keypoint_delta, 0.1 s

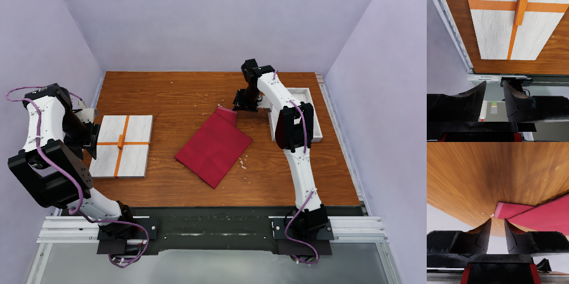R 115 795 636, -14 98 16, -17 14 -98, 31. L -420 697 338, 1 100 -2, 100 -1 2, 41. Camera 844, 1 87 49, 100 -2 0

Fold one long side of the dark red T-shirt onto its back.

R500501498497500494499498503 L500500500495500500504500500
